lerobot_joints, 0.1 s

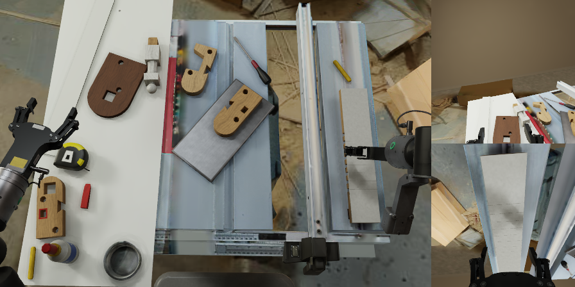R joints 48 65 -51 -107 -36 -49 75, 441 -285 80, 33 2 -94, 6 100 4, 70. L joints 7 14 -31 -127 -7 47 -42, 468 330 223, 94 -24 -25, -25 -97 -2, 70. Camera 172 32 909, 33 0 -95, 1 -100 0
{"right_j1.pos": 48.5, "right_j2.pos": 64.9, "right_j3.pos": -51.0, "right_j4.pos": -107.2, "right_j5.pos": -36.3, "right_j6.pos": -49.3, "right_j7.pos": 75.2, "right_grip.pos": 100, "left_j1.pos": 6.9, "left_j2.pos": 14.1, "left_j3.pos": -31.3, "left_j4.pos": -126.8, "left_j5.pos": -7.2, "left_j6.pos": 46.7, "left_j7.pos": -42.0, "left_grip.pos": 100}

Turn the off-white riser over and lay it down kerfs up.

{"right_j1.pos": 53.0, "right_j2.pos": 64.4, "right_j3.pos": -57.1, "right_j4.pos": -108.2, "right_j5.pos": -38.9, "right_j6.pos": -51.2, "right_j7.pos": 75.5, "right_grip.pos": 100, "left_j1.pos": 6.9, "left_j2.pos": 14.1, "left_j3.pos": -31.3, "left_j4.pos": -126.8, "left_j5.pos": -7.2, "left_j6.pos": 46.7, "left_j7.pos": -42.0, "left_grip.pos": 100}
